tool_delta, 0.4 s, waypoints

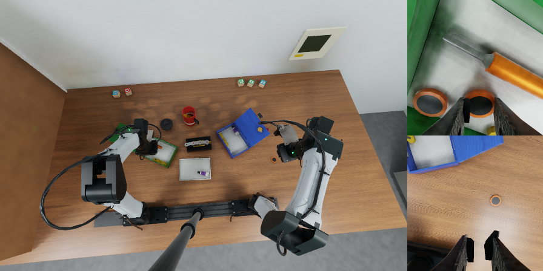R 315 682 180, -5 98 20, 96 -1 29, 24. L -282 879 230, 0 100 0, 100 0 8, 29. Camera 896, -1 94 34, 100 1 0

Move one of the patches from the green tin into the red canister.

R500500500500500500499 L502503474500499501496
